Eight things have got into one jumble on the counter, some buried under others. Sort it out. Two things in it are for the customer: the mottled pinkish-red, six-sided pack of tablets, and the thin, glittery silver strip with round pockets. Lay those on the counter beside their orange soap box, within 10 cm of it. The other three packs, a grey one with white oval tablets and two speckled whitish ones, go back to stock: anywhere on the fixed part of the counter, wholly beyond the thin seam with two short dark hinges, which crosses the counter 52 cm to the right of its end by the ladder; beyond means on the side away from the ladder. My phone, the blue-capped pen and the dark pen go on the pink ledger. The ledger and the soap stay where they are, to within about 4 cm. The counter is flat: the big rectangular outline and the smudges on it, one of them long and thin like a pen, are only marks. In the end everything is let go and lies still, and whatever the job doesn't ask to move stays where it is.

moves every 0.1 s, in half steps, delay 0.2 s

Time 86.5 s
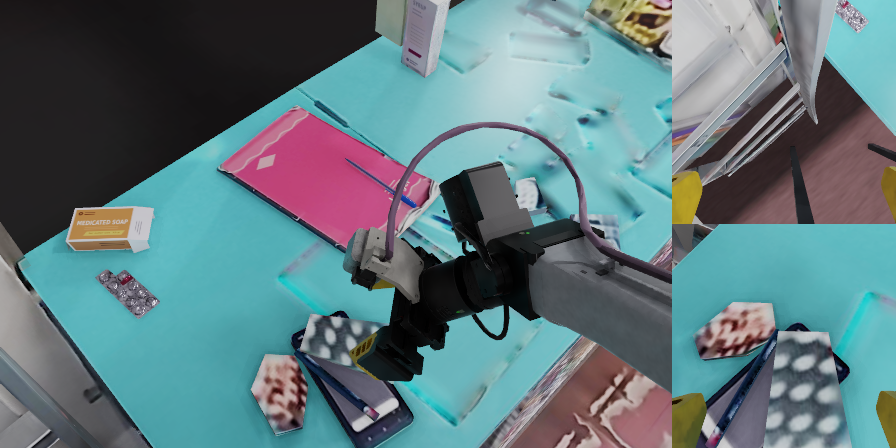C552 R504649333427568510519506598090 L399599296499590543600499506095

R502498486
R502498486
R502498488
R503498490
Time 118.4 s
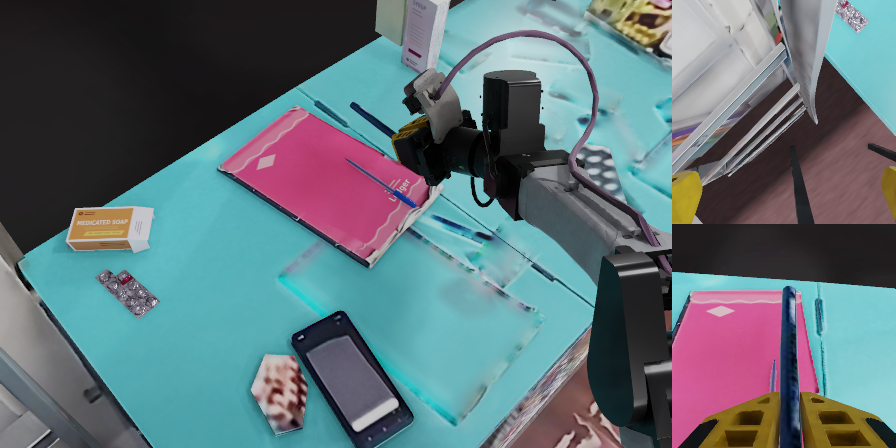C552 R519647404435541564567493574010 L399599296499590543600499506095

R511564499482494497500
R508556488484494497500
R507544492490494499500
R506538494492496500500
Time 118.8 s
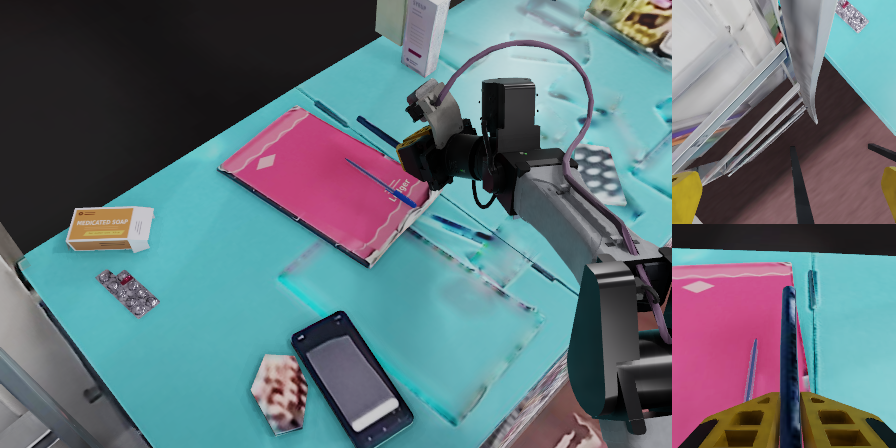C552 R521657408436547561567497574010 L399599296499590543600499506095

R506526495494496500500
R508522496496496501500
R507516498
R507514498497496501500
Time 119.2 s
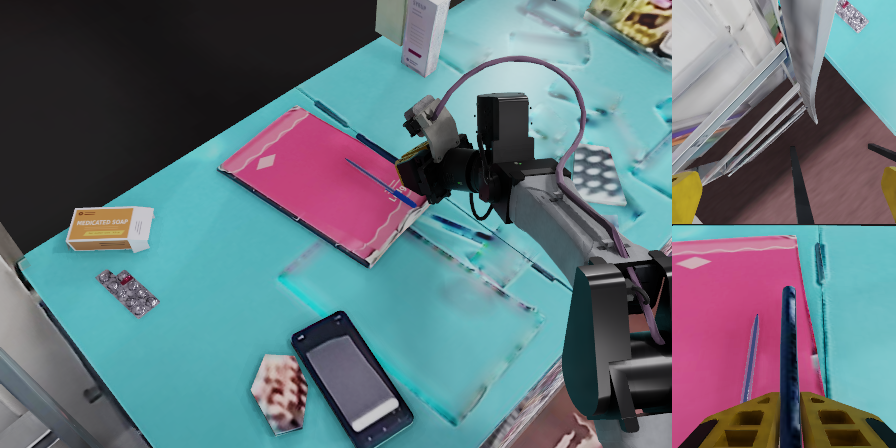C552 R521663407436550558567500574010 L399599296499590543600499506095

R507516498
R507518498497496501500
R507518498
R507516498497496501500
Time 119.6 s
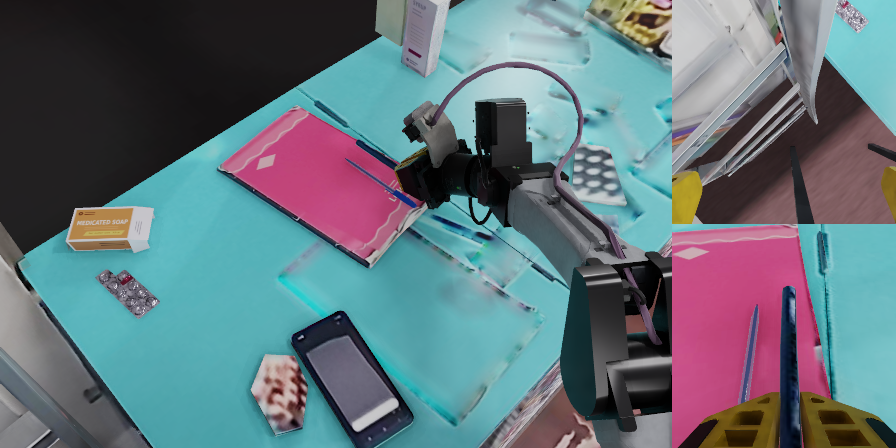C552 R521666406436551557567501574010 L399599296499590543600499506095

R506510500
R506504500
R506500500
R506500500
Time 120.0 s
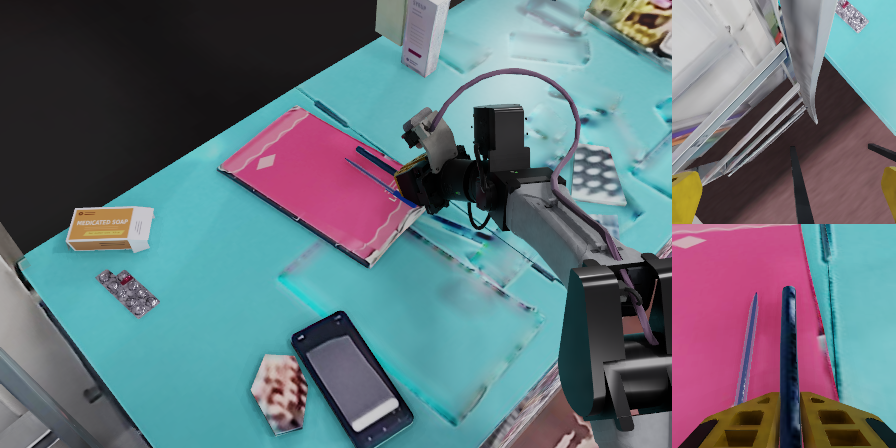C552 R521668406436552557567502574010 L399599296499590543600499506095

R506500500
R506498500
R506498500
R504500499
R506500500
R506498500
R506500500
R504500499
R506498500
R506500500
R504498499
R504500499
R506500500
R506498500
R506498500
R506500500
R506498500
R504500499
R506500500
R506500500
R506500500
R506498500500496500514
R504500499500496500514
R504500499500496500510
R505502497
